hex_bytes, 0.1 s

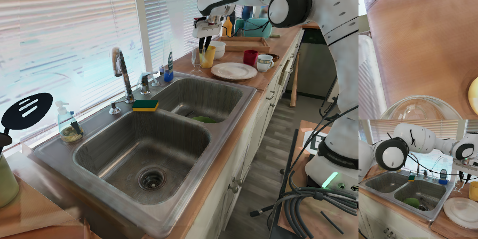R 127 318 1147, -18 98 12, 73 5 69, 28. Camera 445, -2 58 82, 100 3 0

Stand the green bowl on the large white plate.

7F07F871E8077FF7F9921
